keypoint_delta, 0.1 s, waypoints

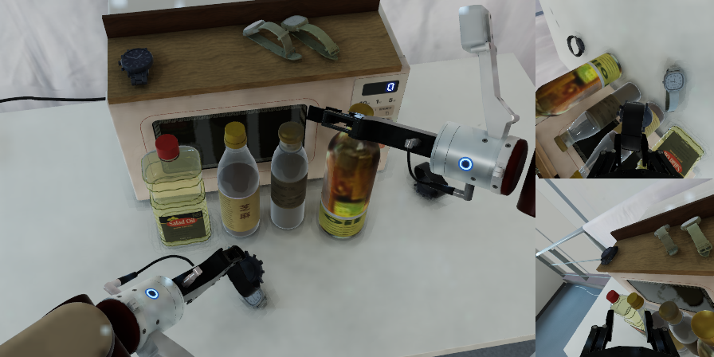R 72 517 484, -82 22 53, 53 63 56, 38. L -50 685 373, 47 59 66, -63 75 -22, 22. Camera 833, 0 80 60, 100 0 0

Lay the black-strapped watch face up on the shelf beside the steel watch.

R498530457497460496483484492 L485499497539442522505470509
